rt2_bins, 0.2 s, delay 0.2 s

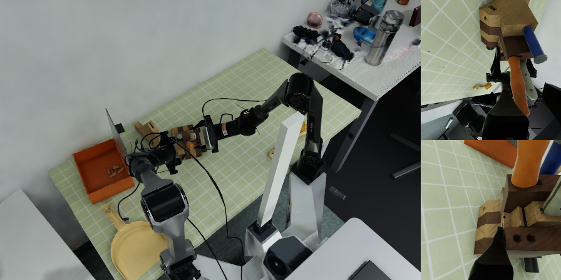R 346 -37 90, 64 56 -52, 75 -33 57, 64. L 288 71 180, 21 -80 -56, 68 -29 67, 46. Camera -321 443 1147, 47 -39 -79, -64 -77 0

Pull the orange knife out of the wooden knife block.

0 128 128 128 128 128 128 122 130 123 125 128 128 128 137
